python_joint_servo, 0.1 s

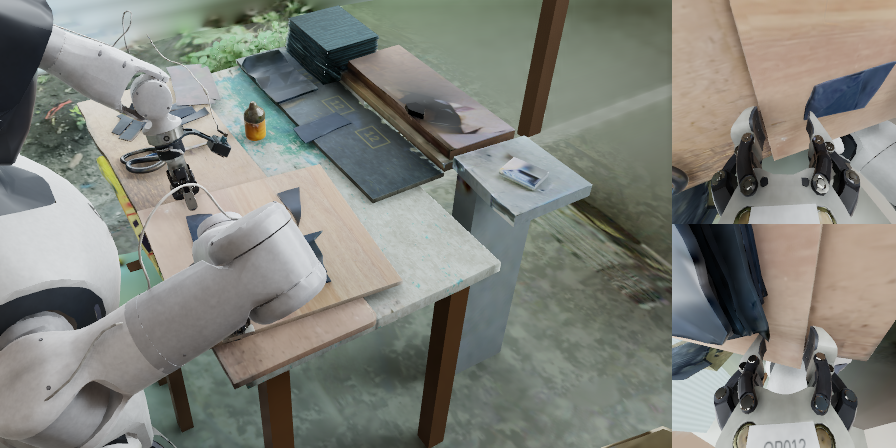R joints 27 -80 -44 -112 111 34 -3, 309 22 22, 6 26 -96, -13 -95 -27, 53. L joints -34 -23 70 -96 -31 -9 -44, 373 381 22, 10 -32 -94, -15 -94 31, 60. Camera 25 -836 1035, 38 65 -66, 86 -50 0
right.servo_j([0.476, -1.396, -0.773, -1.957, 1.935, 0.589, -0.051])
right.gripper.move(0.053)
left.servo_j([-0.594, -0.398, 1.216, -1.676, -0.548, -0.152, -0.772])
left.gripper.move(0.060)

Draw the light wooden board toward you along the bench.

right.servo_j([0.480, -1.396, -0.780, -1.948, 1.936, 0.588, -0.043])
right.gripper.move(0.050)
left.servo_j([-0.596, -0.397, 1.215, -1.682, -0.549, -0.150, -0.772])
left.gripper.move(0.056)
